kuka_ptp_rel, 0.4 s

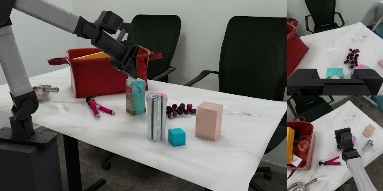R joints -43 80 53 -9 -3 -2, 287 -264 143, 62 -52 -58, -65 -76 0, 25. Camera -736 -593 432, 91 26 -32, 27 -96 -1

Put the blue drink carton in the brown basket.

PTP_REL {A1 2.31, A2 -0.70, A3 15.59, A4 -15.73, A5 2.63, A6 2.31}
GRIP(0.0)
